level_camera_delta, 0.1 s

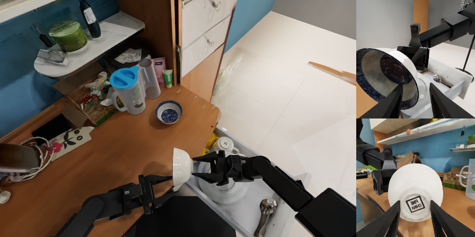R 47 511 121, -98 -19 2, 2 0 100, 43. L -24 509 66, 96 0 29, 29 -1 -96, 39. Base. Camera 646, -1 86 50, 100 2 0

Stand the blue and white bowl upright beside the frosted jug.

R493500499500500500457 L500500500500500500502
